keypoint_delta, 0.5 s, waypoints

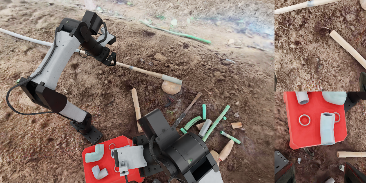R 1 520 113, -43 89 14, -23 -26 94, 60. L -150 517 551, 28 90 34, 81 -3 -59, 98. Camera 1186, 0 82 57, 100 0 0

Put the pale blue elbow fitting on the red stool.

done
